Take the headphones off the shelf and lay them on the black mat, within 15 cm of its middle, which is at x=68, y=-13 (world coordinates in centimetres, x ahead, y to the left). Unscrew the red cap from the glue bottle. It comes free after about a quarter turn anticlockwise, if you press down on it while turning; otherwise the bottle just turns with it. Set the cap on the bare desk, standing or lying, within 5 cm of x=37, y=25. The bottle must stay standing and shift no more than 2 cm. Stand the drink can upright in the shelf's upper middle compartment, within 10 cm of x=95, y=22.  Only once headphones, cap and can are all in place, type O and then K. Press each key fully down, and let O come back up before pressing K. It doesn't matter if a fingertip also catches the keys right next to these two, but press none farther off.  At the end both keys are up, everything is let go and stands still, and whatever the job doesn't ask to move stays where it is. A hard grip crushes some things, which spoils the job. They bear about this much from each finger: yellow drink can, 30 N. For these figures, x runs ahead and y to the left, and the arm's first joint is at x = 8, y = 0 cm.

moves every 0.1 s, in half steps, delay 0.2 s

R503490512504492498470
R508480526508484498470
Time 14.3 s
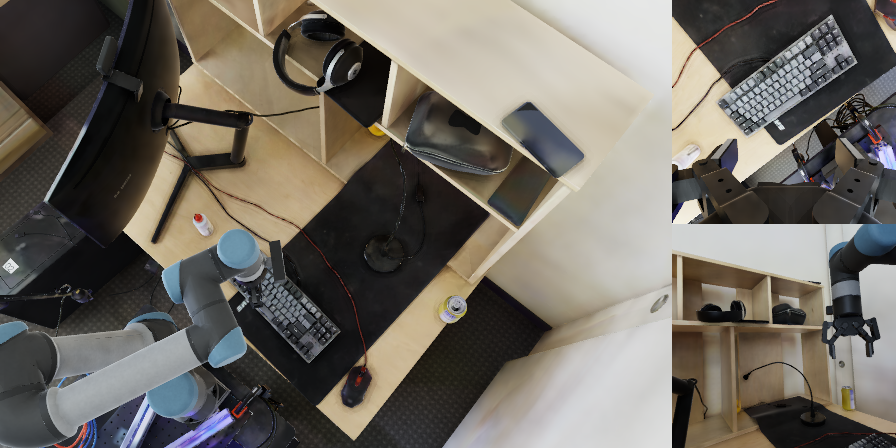C571 R453831327499600499516500401085

R513460555516464493470
R521442579521448491490
R526426603527432486480
R529414616531424484495
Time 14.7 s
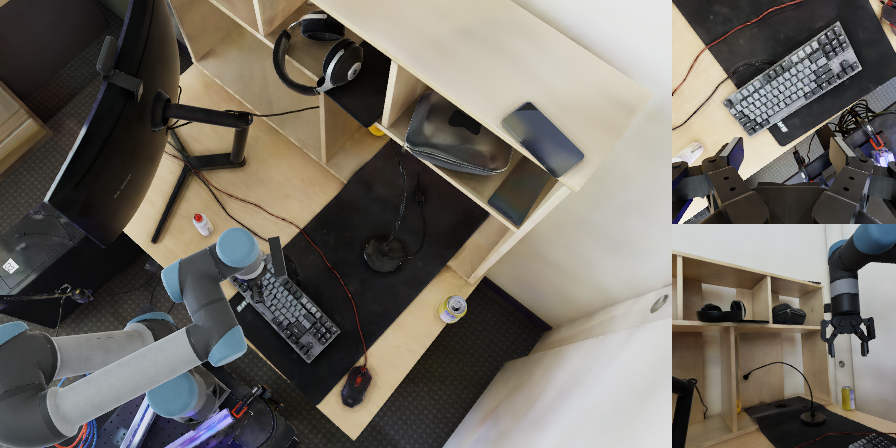C571 R454828330500600503522502403068

R529408624533418484500
R530404628533416482500
R530404630535414482500
R530404630535414482500
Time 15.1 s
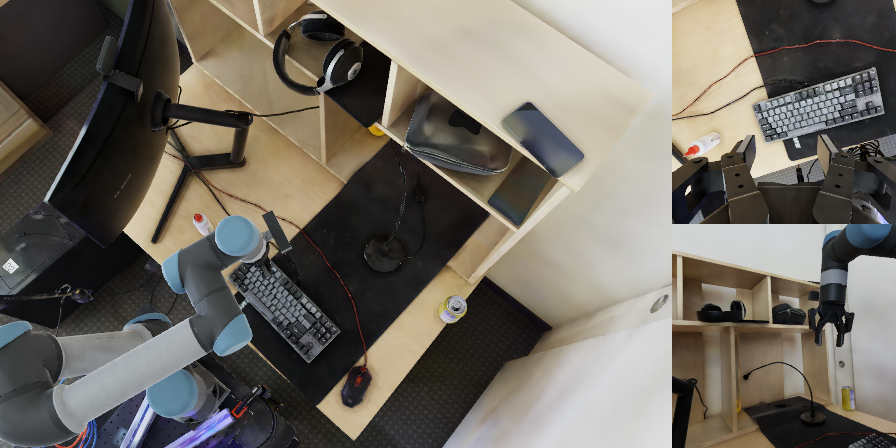C571 R458819343503599515550512414055

R530402630535412482500
R530402630535412482500
R530402630535412482500
R530402630535414482500
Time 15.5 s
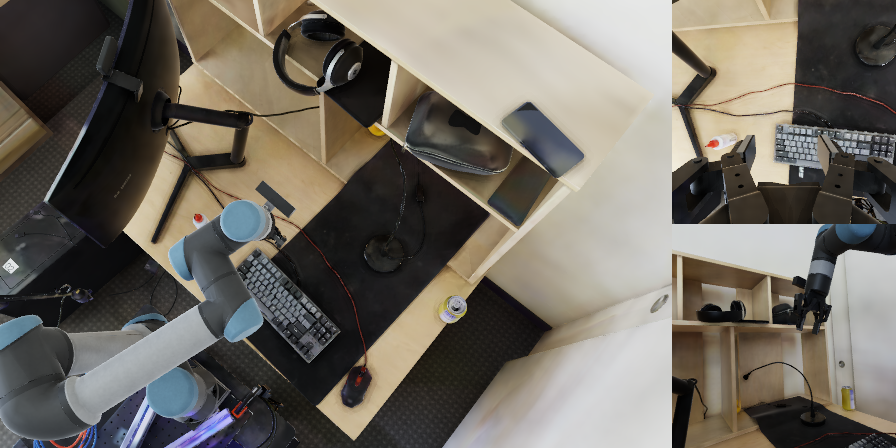C571 R461807358502595531578517440055

R530404630535414484500
R528404631535414484500
R528404633535414484500
R528404633535414484500
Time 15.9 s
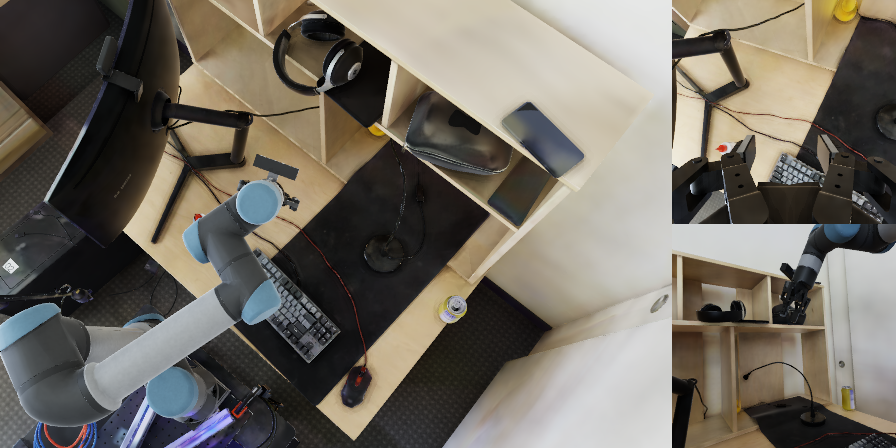C571 R465795374496590544595517475055

R533402644535414484500
R535402656533416484500
R540408672529426486500
R543414686527434486500
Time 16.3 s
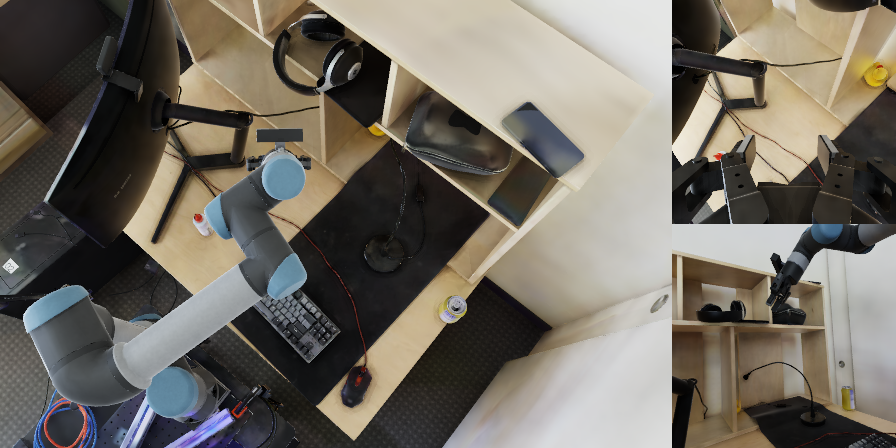C571 R469783390484583553599511512055

R543428690519450491500
R544440692516464493500
R536456664510476497500
R528472637506486498500
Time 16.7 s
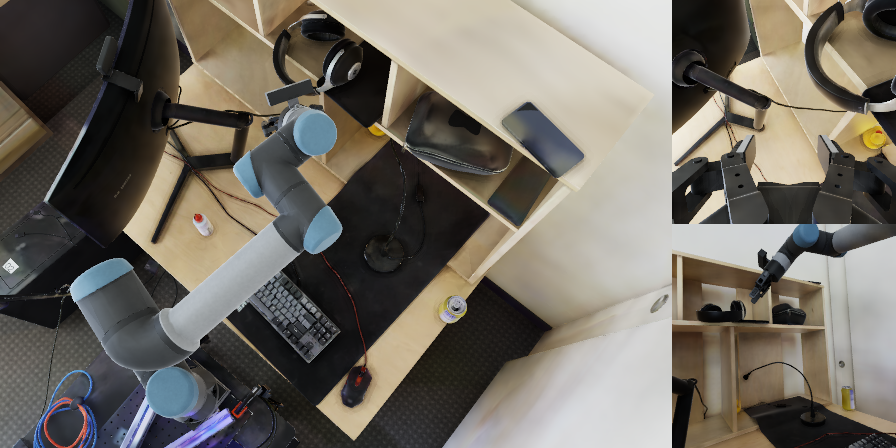C571 R475771411473578556592502540055

R518486593502492500500
R509494558
R504500532
R501502516
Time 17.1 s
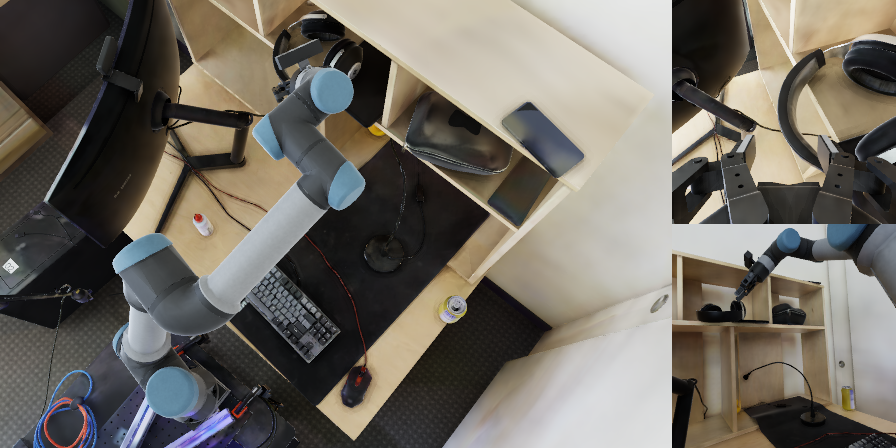C571 R479766428470577557588499547055

R498504508
R498506504
R498506502
R498504502
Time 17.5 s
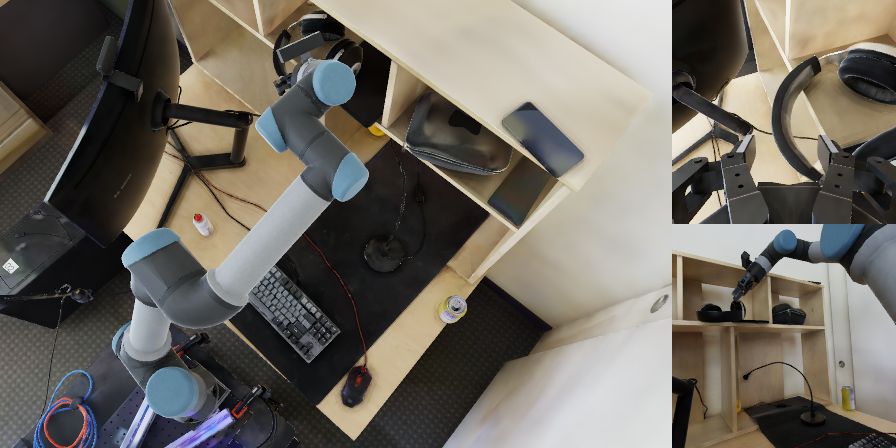C571 R479766431470577557588500547055

hold
hold
hold
hold
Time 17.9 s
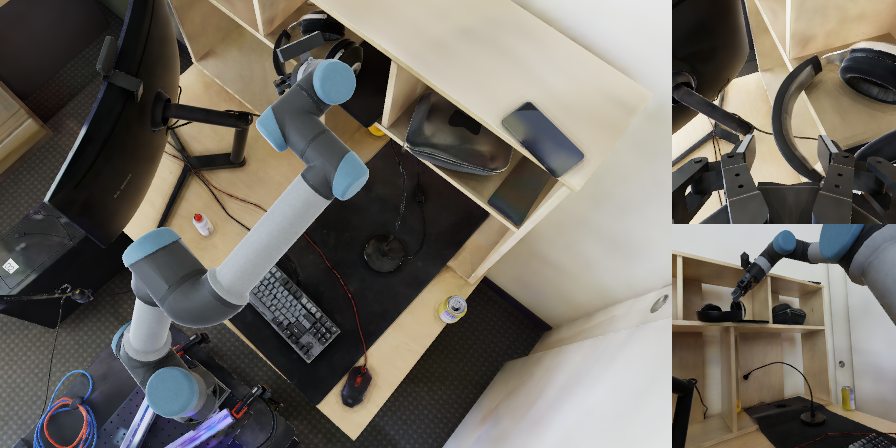C571 R479767432469577556588500547055

hold
R494510506500504500500
R487520515
R470542532500510500500
R457560547500514500500
R453566553500514500500
R453568555502512500500
R459566553502508498500
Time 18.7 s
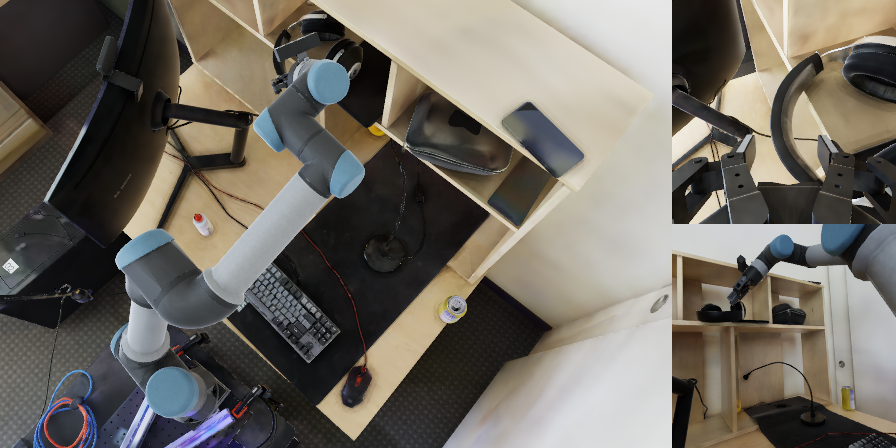C571 R477772435471577557590501544055

R465564550
R471558546
R474552542
R482538529
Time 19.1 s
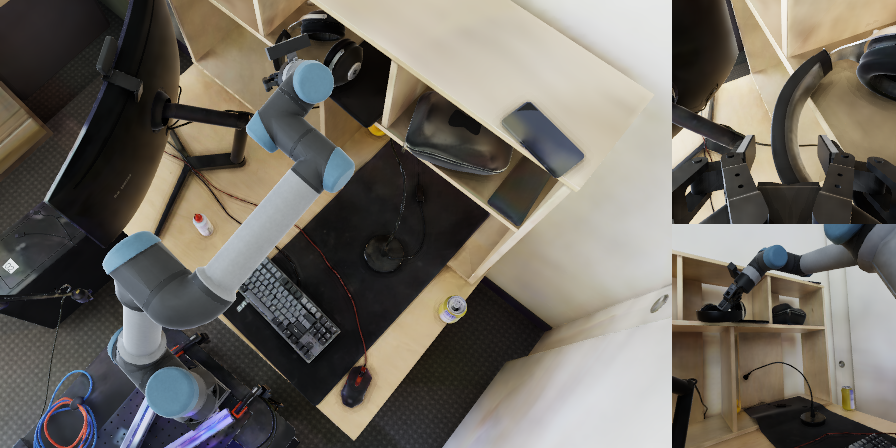C571 R472780442474577558591500541055

R487526519
R493516510500500500460
R496510506500500502460
R498508504500500502460
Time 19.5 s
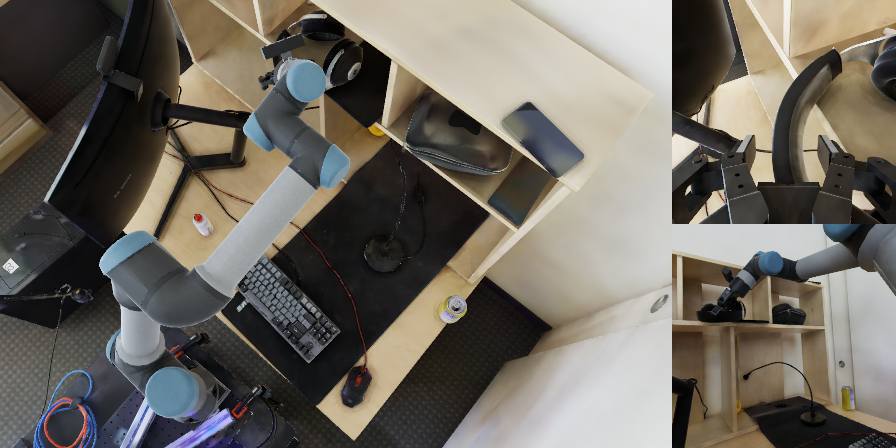C571 R469785446475577559592499540055

R500506502
R500504500500500500460
R500502500500500500470
R500502500498500500473
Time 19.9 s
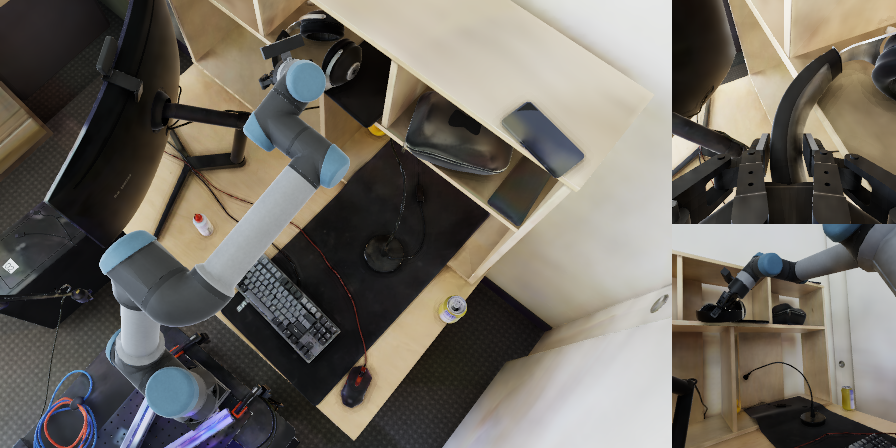C571 R469786447474576559592500540029

R500500498498500500473
R500482498498500500473
R500464498
R498438494504500492490
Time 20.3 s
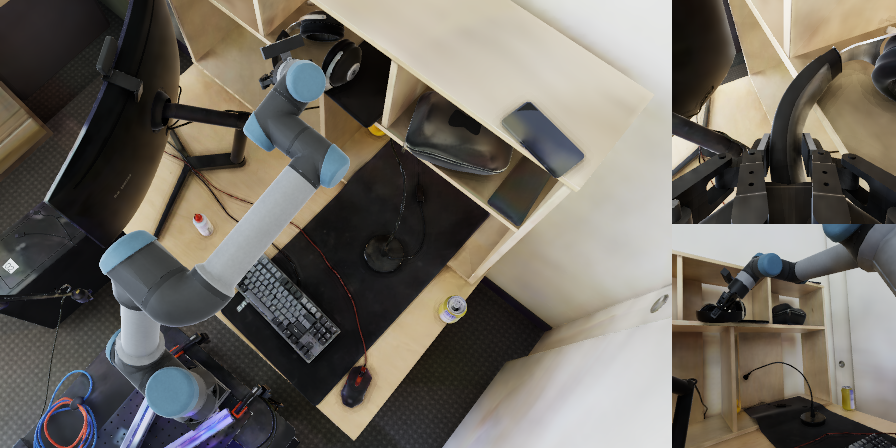C571 R469786447474577559592500540027

R495416490507500486490
R491410487511500475475
R489406483514500469476
R489422483512500473478
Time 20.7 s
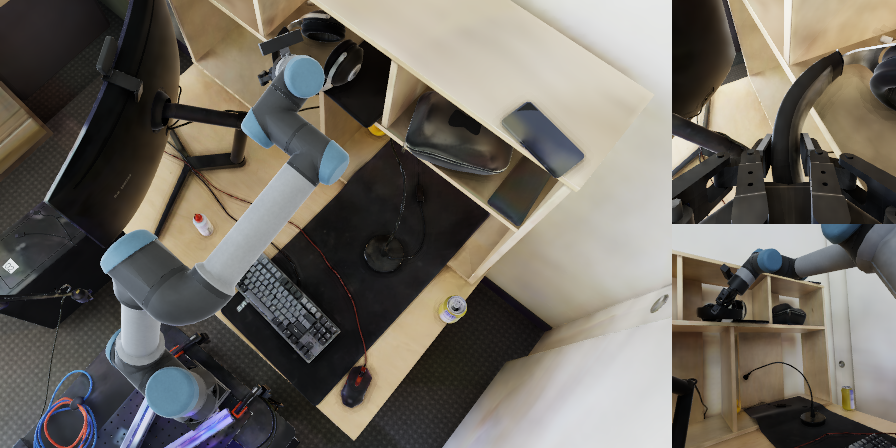C571 R469781446476577559592498540023

R491440487509500481478
R493460488505500488478
R496472492504500494490
R496478492
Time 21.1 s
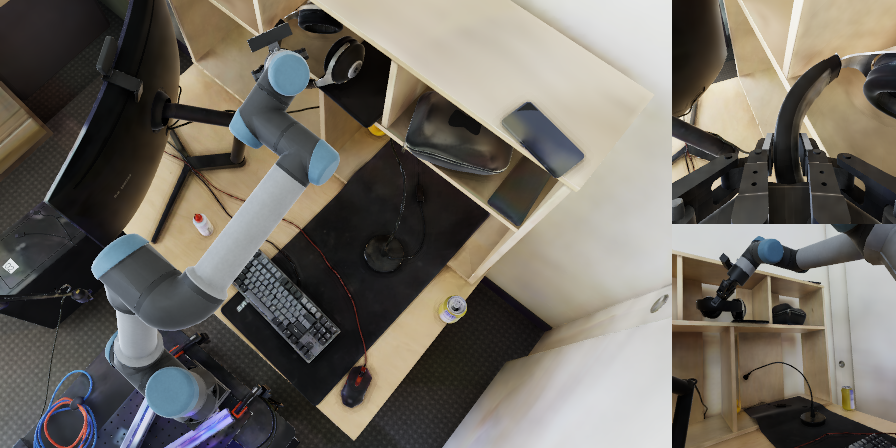C571 R468773445483576562591487540022

R496480494
R496484494
R498488496
R498492498
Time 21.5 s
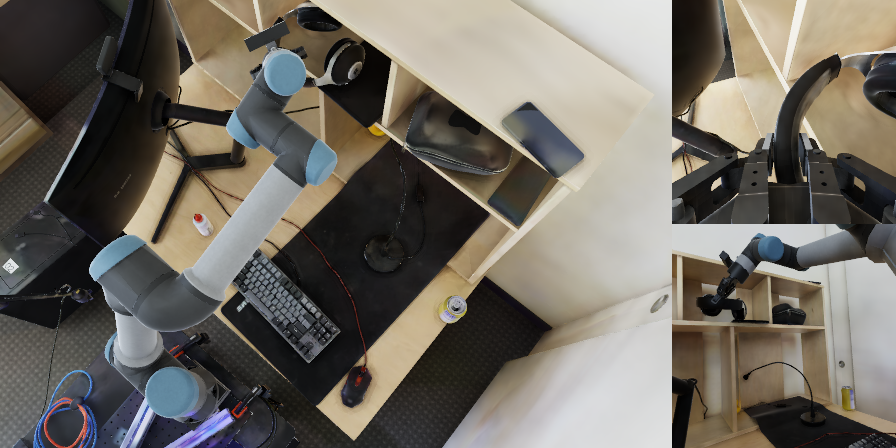C571 R468772445485576563591486540022

hold
hold
hold
hold
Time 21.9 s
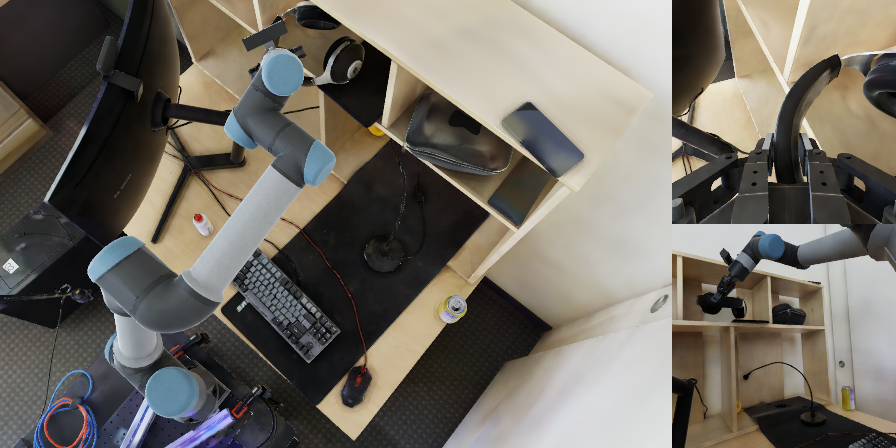C571 R467770444485576563591485540022

R497502482500502500490
R492500464500506500490
R481500421500512500490
R471500384500518500490
R463500346500524500490
R455500320500528500490
R460516308500538500490
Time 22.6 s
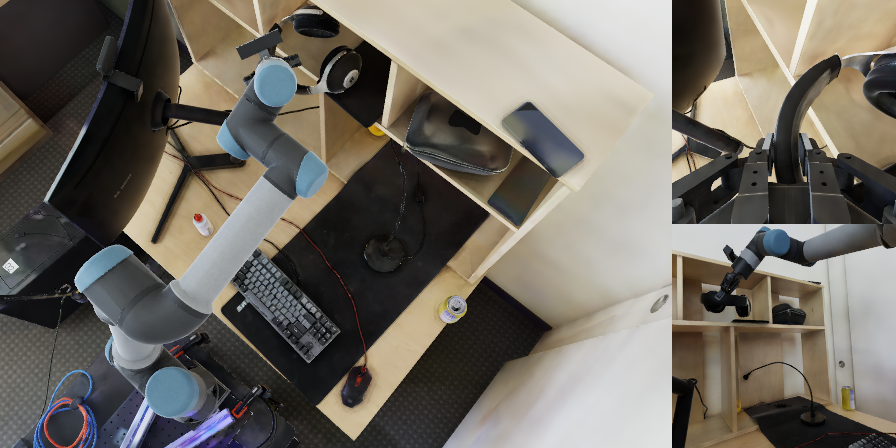C571 R465769437488576564592484536022

R466532304500548500490
R492570332500562500490
R516602363500574502490
R542632403500584502490
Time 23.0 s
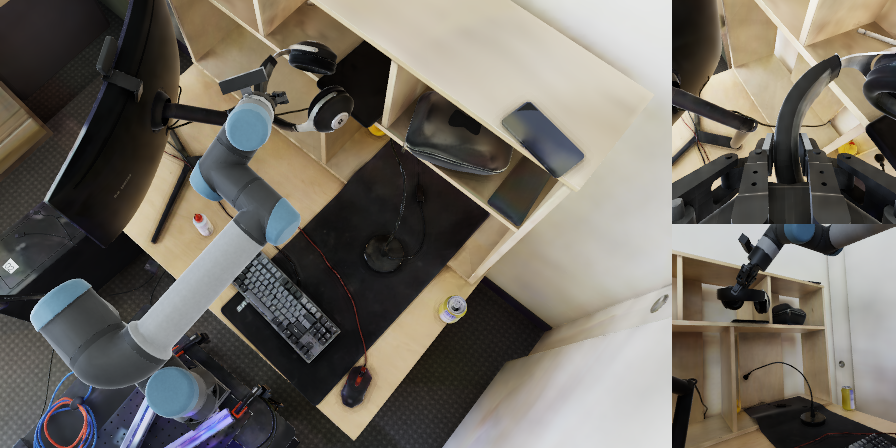C571 R460770415497576565596484522022

R560650432500588502490
R569662452500592502490
R574666464500592500490
R574668468500592500490
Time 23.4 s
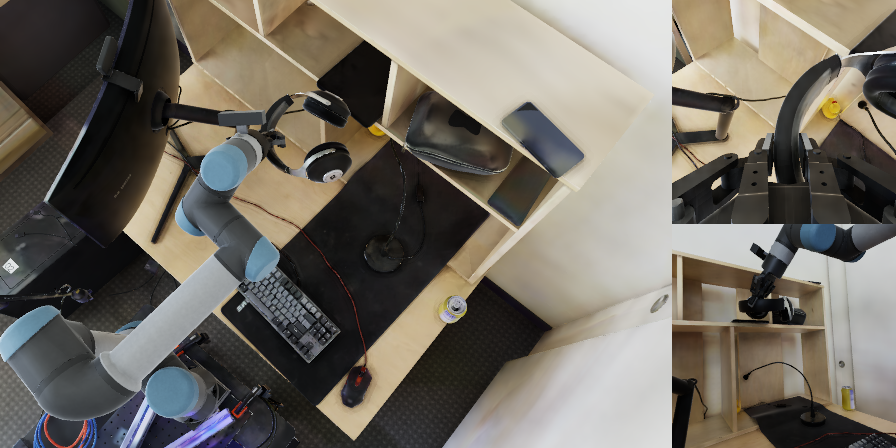C571 R464783402518576563598484490022

R574670472500592500490
R574672472500592500490
R574674472500592502490
R574674472500592502490
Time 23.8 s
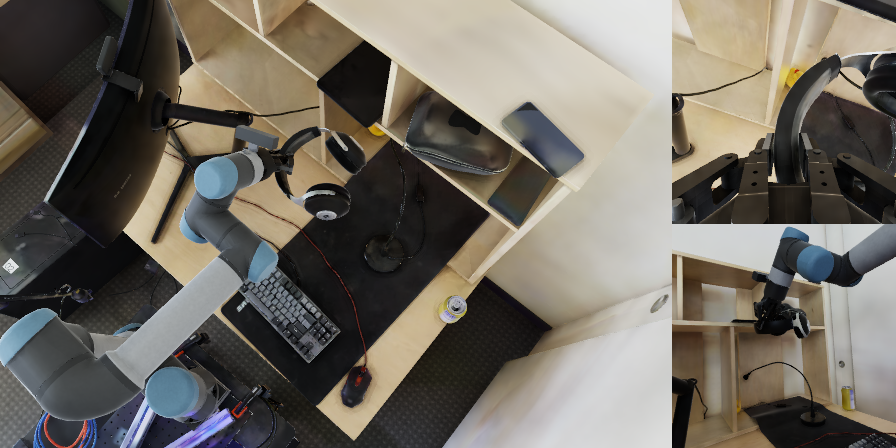C571 R473802398541576551587484454022

R574676472500592502490
R574676472500592500490
R572676472498592500490
R572678472498592500490
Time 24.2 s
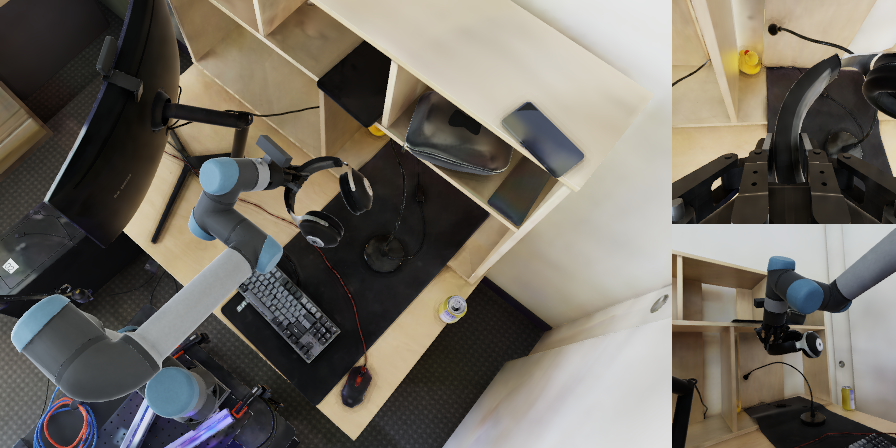C571 R482822395557576533564485424022

R570678470498592500490
R570688472498590500490
R570698472498590500490
R563710474498580500490
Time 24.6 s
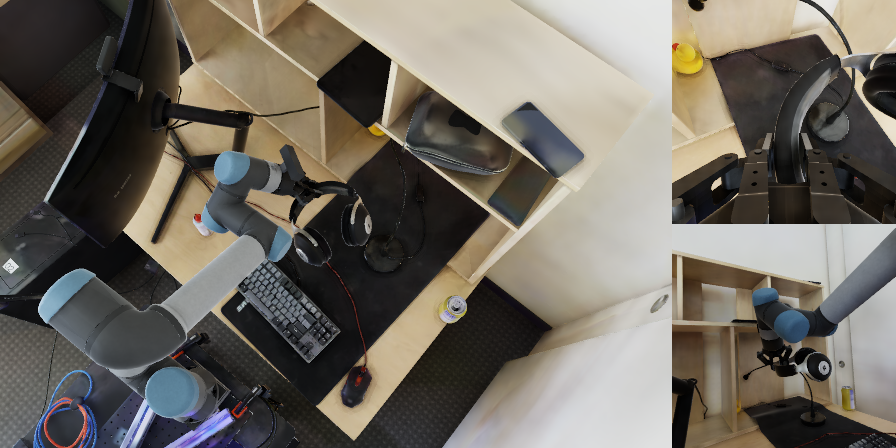C571 R491842391564576509531485406022

R557718477498572500490
R543722481498556500490
R535722482498544500490
R523702487498530500490
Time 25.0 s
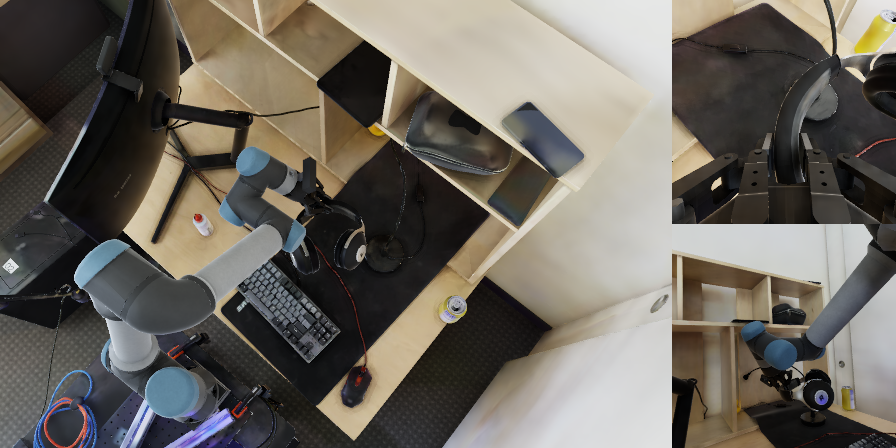C571 R498866389564576487497485401022

R515680489498518500490
R510644491498510500490
R506614492498506500490
R504592492
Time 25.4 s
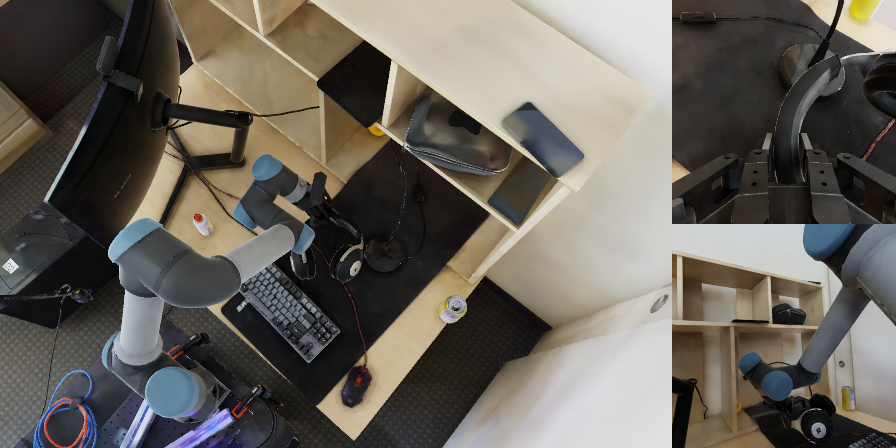C571 R502889388561576478483485403022

R501578490
R499558490
R499542490
R499530490498502502528
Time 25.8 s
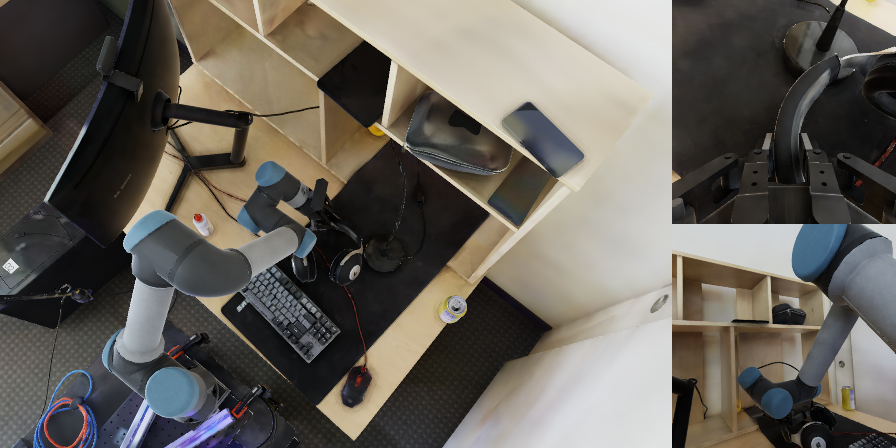C571 R502900388561576477482486403022

R499522490498502502528
R499518490498500502528
R499514490498500502528
R500510492498500500525
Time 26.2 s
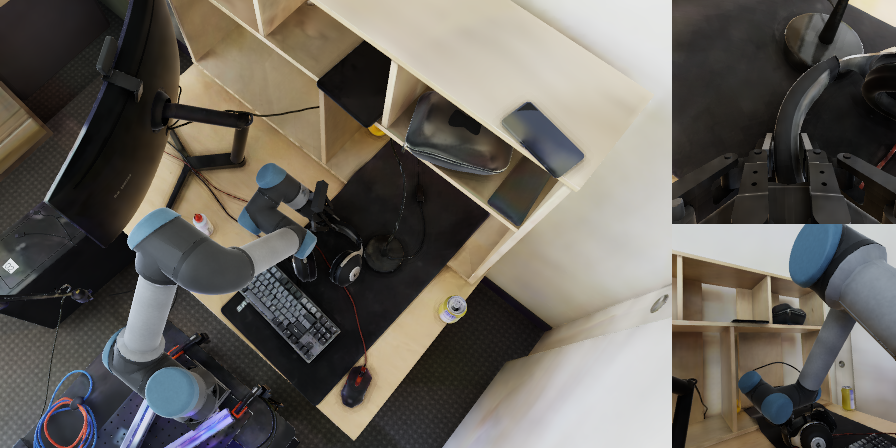C571 R502903388561576477481485403023

R500506494498500500510
hold
hold
R500496502
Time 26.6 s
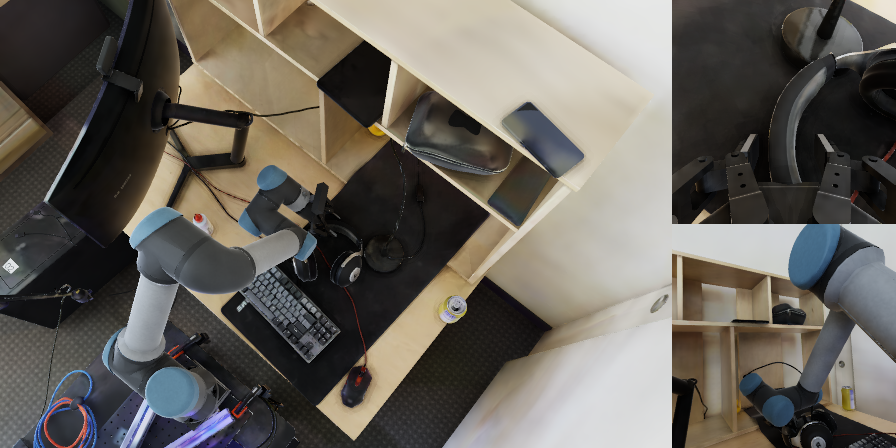C571 R502904387561576476481485403050

R500496502
R500496502
R500496502
R500496504
R500496504
R500496504
R500496504
R500496502
R500496502
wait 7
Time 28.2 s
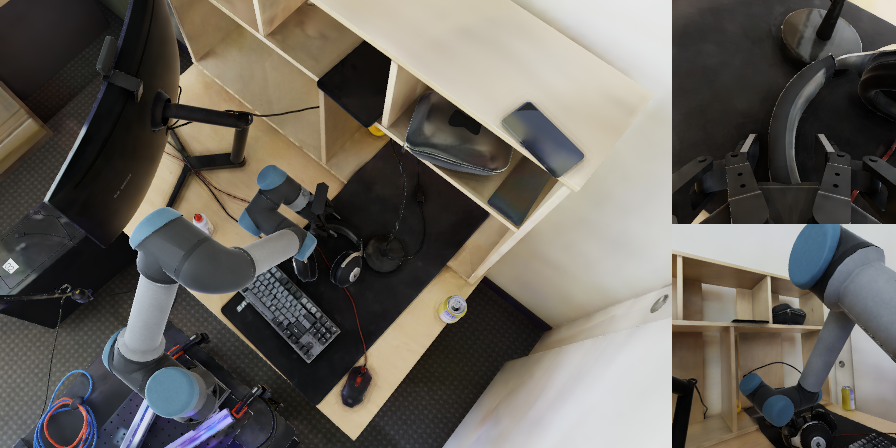C571 R502904387561576476481484403050

R494484502
R490466505
R484430503
R478400501
R481366481
R484342463
R504338430502496498535
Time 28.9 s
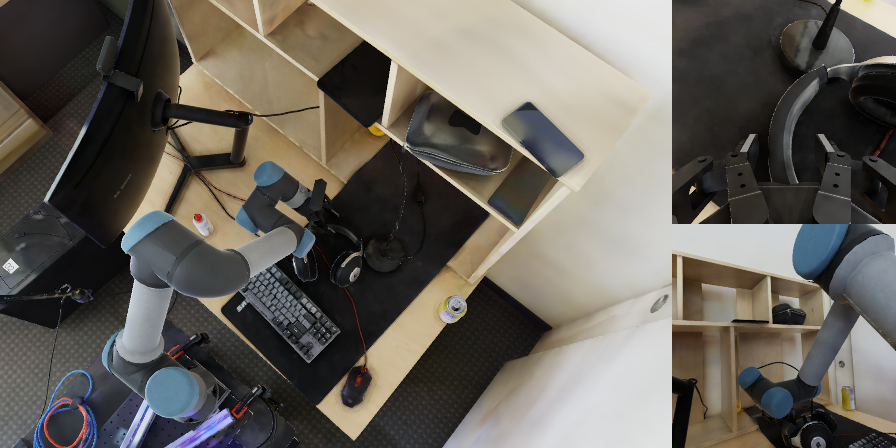C571 R501897387561576476481485403050

R522344401504492496535
R552376371508484492535
R577406351509478487535
R599440338511472483525
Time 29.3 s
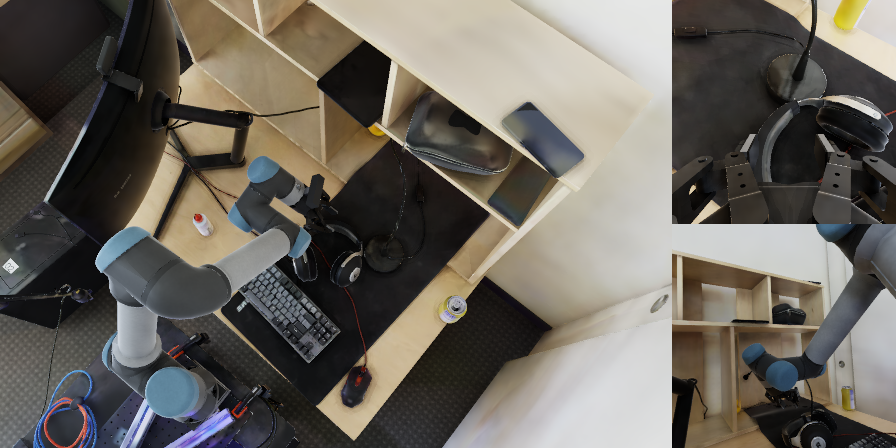C571 R501877381562575478483486402055

R612466331513468481510
R622482330513468481500
R626490328515466479500
R634500336513468479500
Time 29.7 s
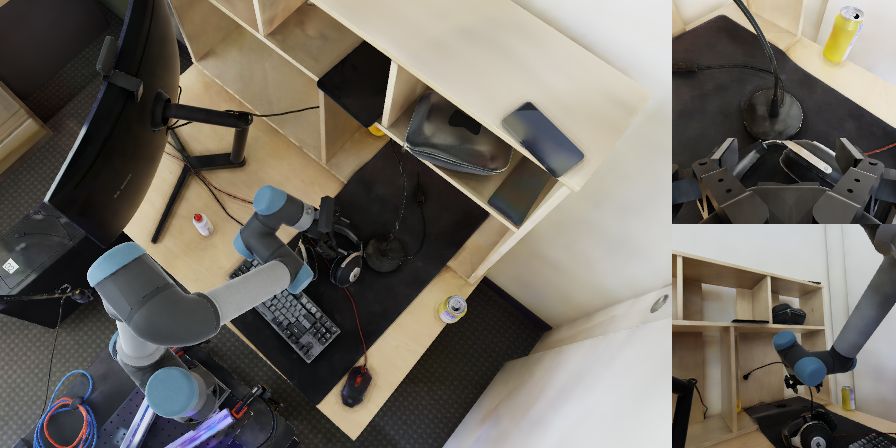C571 R512868363568572489493492401085

R641506341511468481500
R652514355509472481500
R660526364507474484500
R669536378505476486500
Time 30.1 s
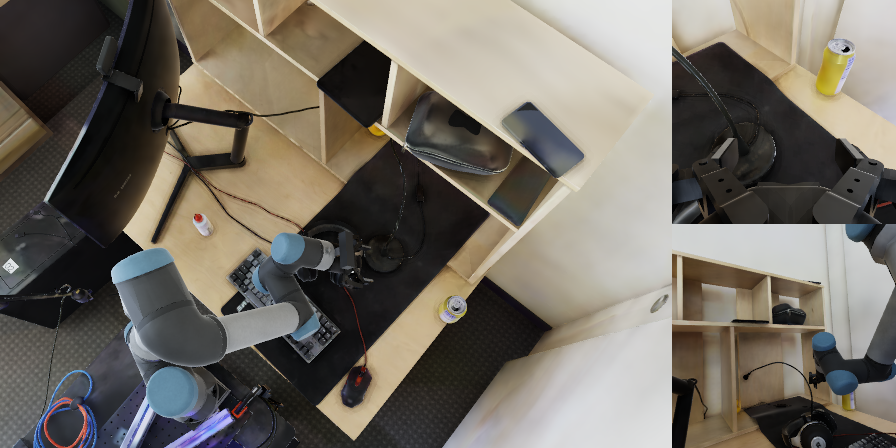C571 R528867344575567504506498400085

R673544385503478488500
R674546395501480490500
R672548402501482490500
R645544419502486492500
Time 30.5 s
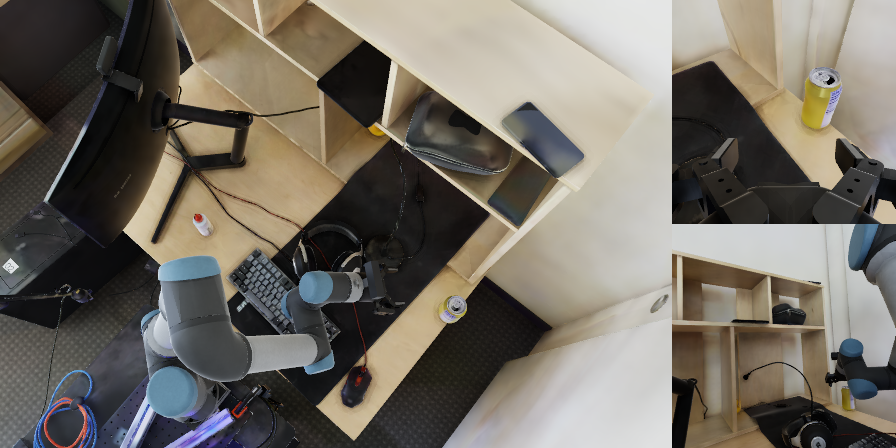C571 R548869330578561514517500401085

R620538433500490494500
R581530453500494496500
R550522469
R527518480
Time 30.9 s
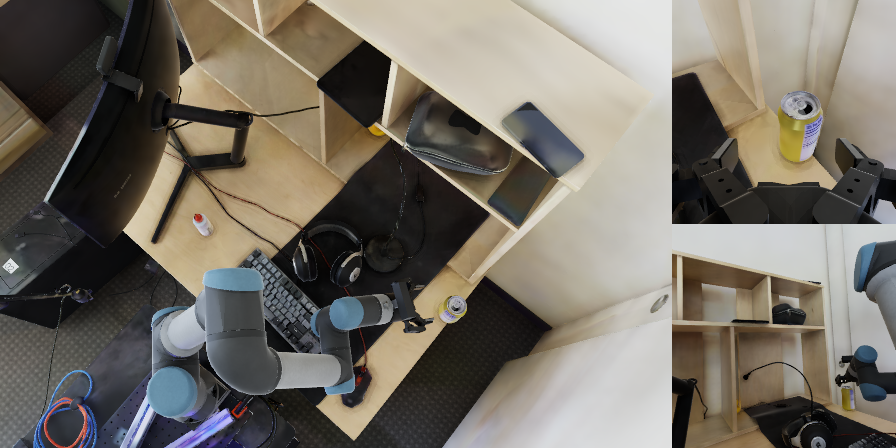C571 R566873320579558519523500403085

R513514489
R506512492
R504510494
R500508496
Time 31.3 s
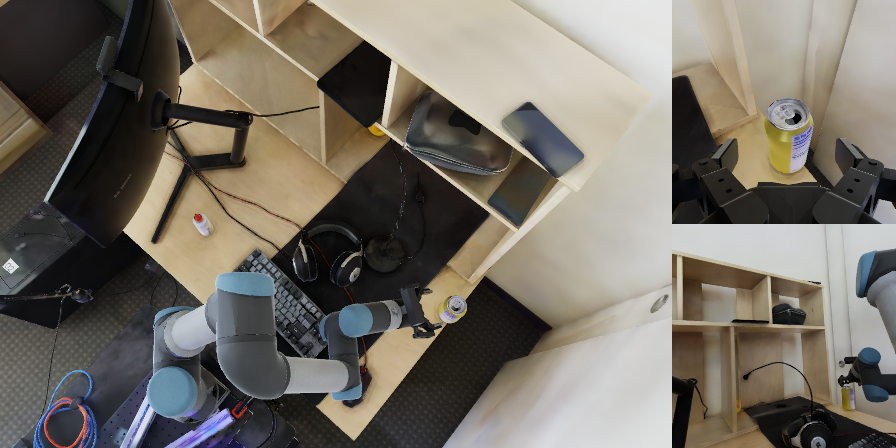C571 R571875318580557520524500403085

R500504498
hold
hold
hold
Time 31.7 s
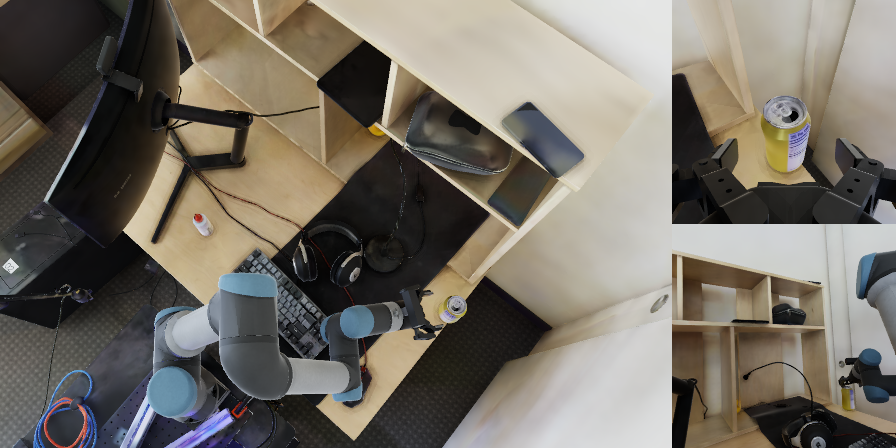C571 R572876317579557520524500403085

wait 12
R510518503
R522534505
R543550509
R561562514
R575568518
R583570519
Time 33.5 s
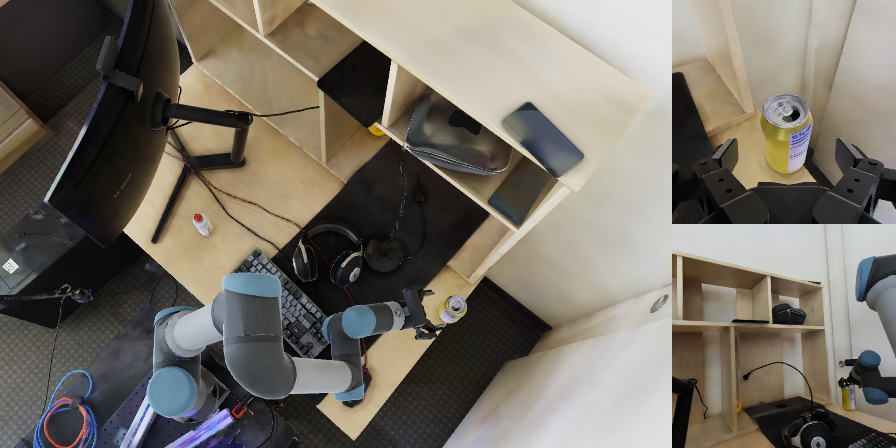C571 R573879318579558520524500403085

R583566519
R579562519
R559546515
R539534510
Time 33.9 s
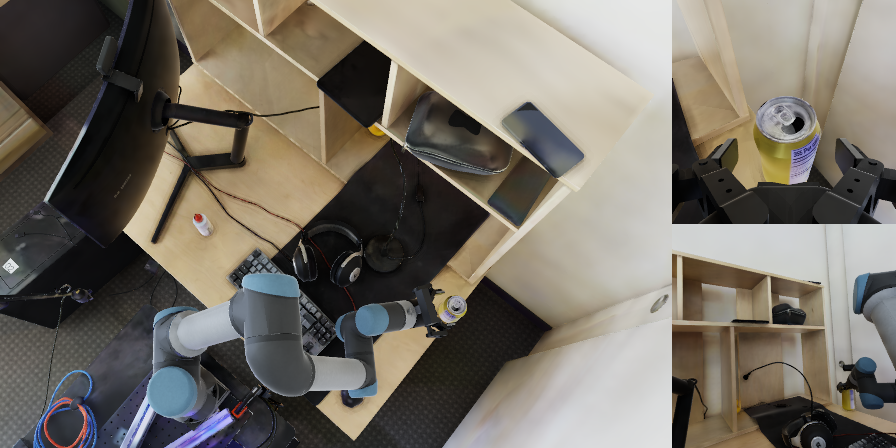C571 R583886320580557520524500403085

R522522505500500500478
R512514501500500500478
R506510502500500500478
R504508500
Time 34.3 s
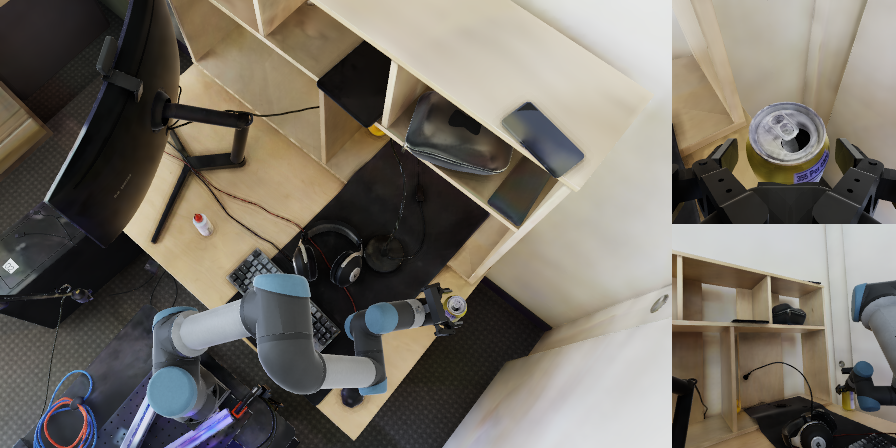C571 R588890321580557520524500403085

R504506500500500500487
R502504500
R500488500
R498470500
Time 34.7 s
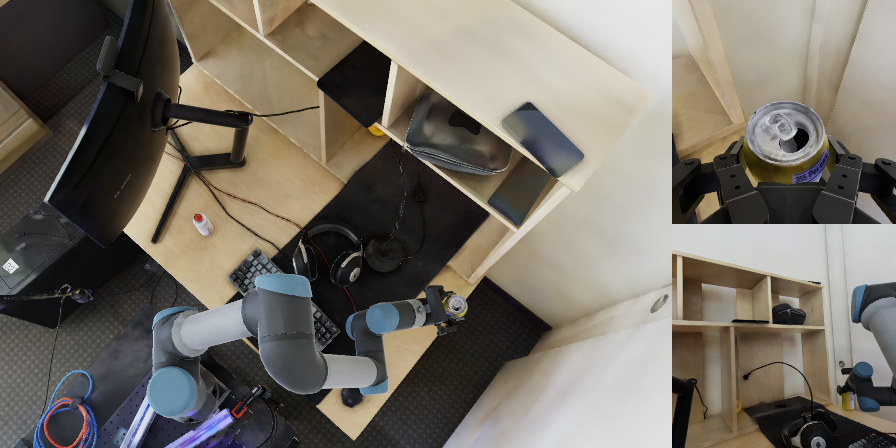C571 R589890321580557520524500403063

R494438498
R490406497
R480374493
R471350492
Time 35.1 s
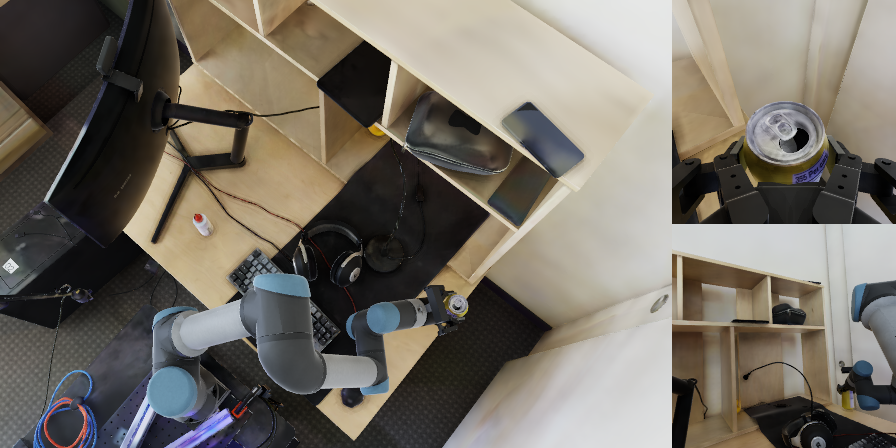C571 R589888322580557520524500403063

R469358490
R471374490
R479412491
R486442493
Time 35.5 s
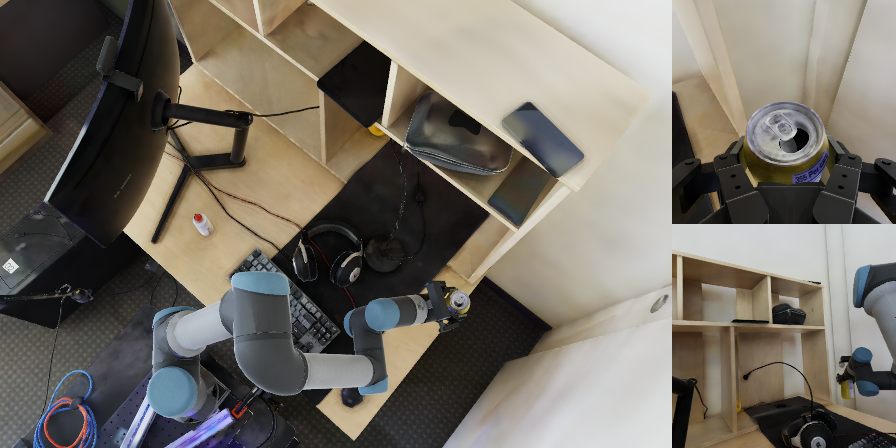C571 R587873321579557520524500403063

R490466493
R494480494
R496488494
R496492494
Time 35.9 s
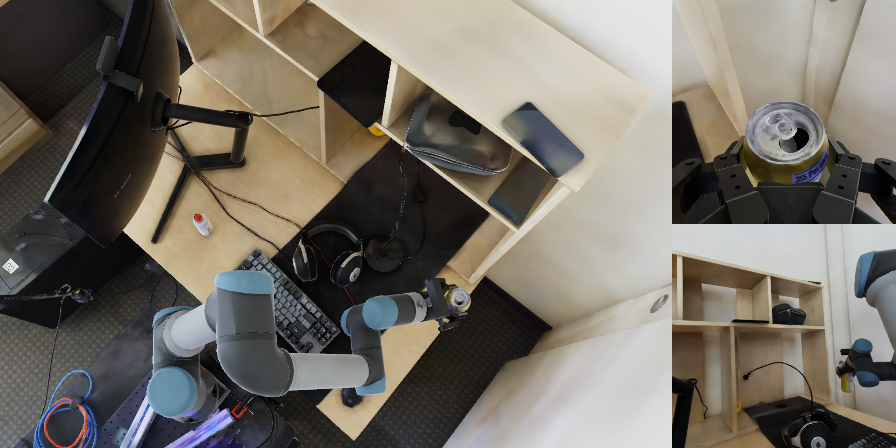C571 R585865321579557520524500403063

R496494494
R498496496
hold
hold
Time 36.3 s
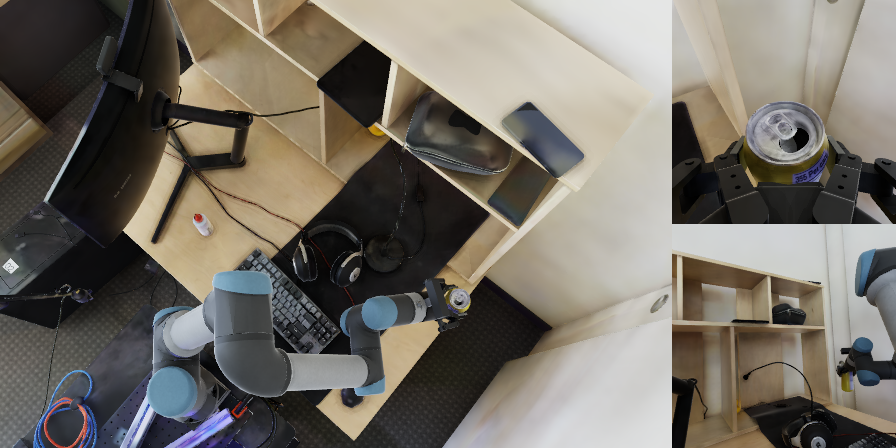C571 R584864320580557520524500403063

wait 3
R487490509500498500500
R473476518500496500500
R440446540500492500500
R409420560500488500500
R379392581500486500500
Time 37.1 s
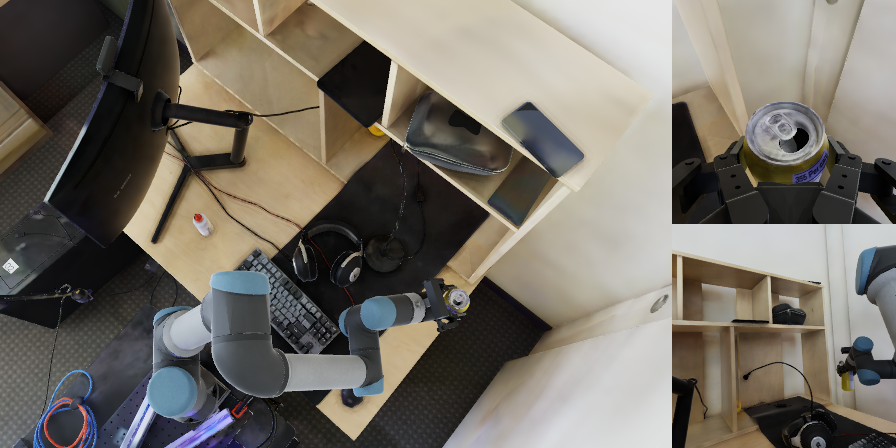C571 R583862321579557520525500403063

R357374595500484500500
R344362603500482500500
R336356606500480500500
R332354610500480500500
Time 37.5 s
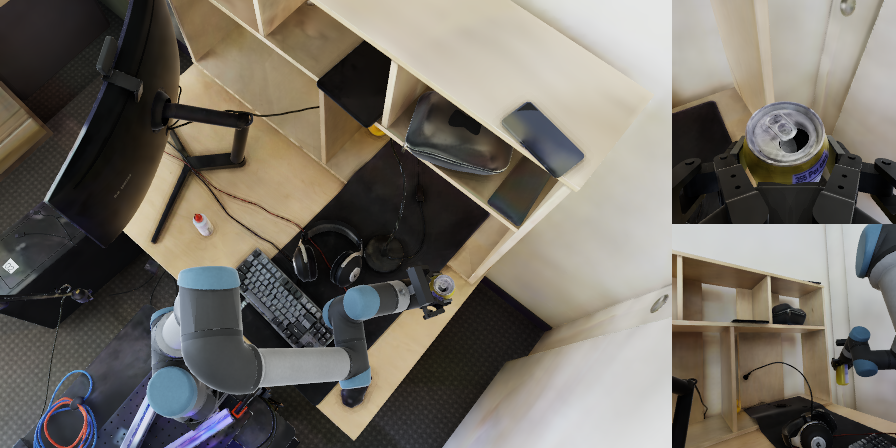C571 R571851329578557524530500405063

R330352612500480500500
R331354616500480500500
R331356620500478502500
R333358626500478502500
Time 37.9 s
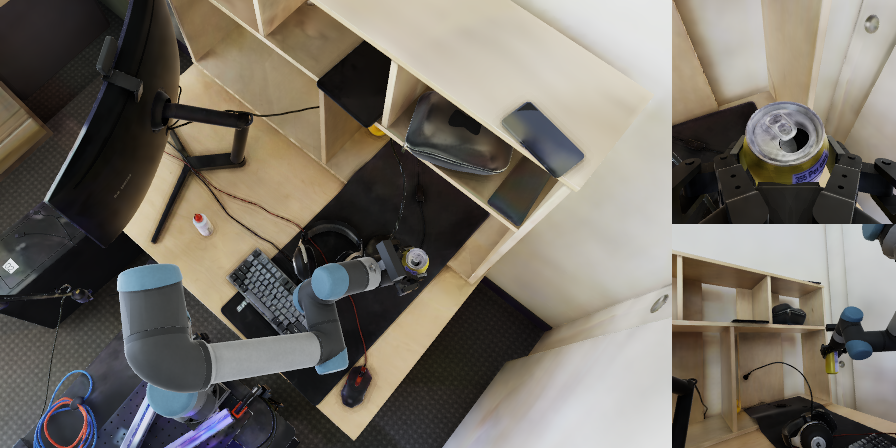C571 R551833342576557531537500407063

R335360630500476500500
R338360636500476500500
R342358640500476500500
R344360646500474500500
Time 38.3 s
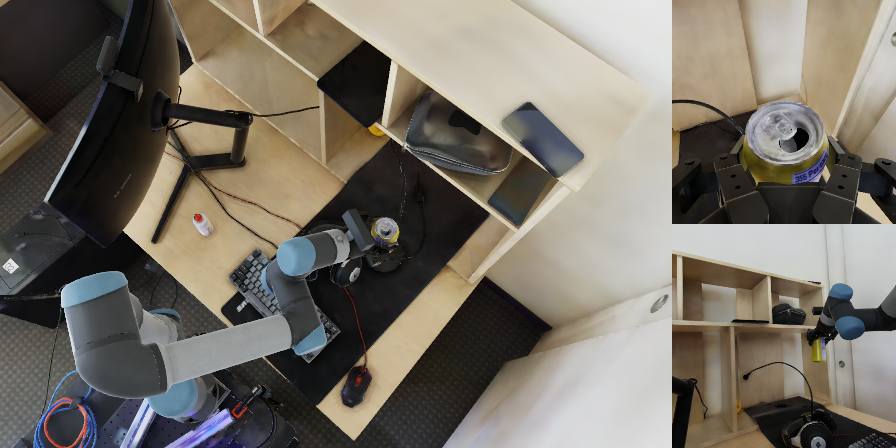C571 R531816357573558537546500411063

R347362651500474500500
R347364655500474498500
R349366659502474498500
R349366659502472498500
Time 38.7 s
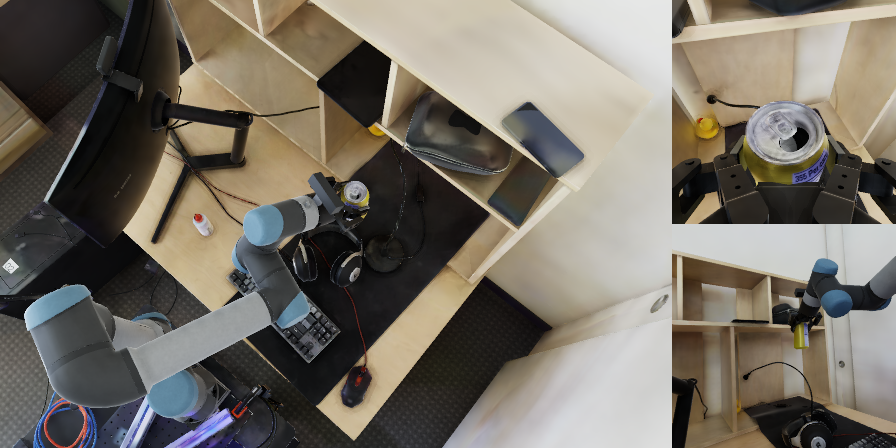C571 R513800374568558545555500416063

R349366661502472500500
R351370661500472500500
R351372663500472500500
R358376669500472500500
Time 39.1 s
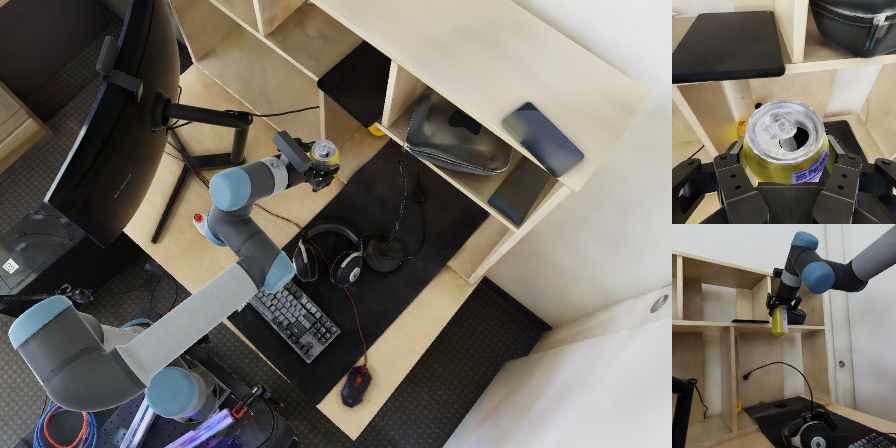C571 R495784393563557552564500423063

R366380676500474500500
R394400679500476500500
R423420681500480500500
R462448677500484500500
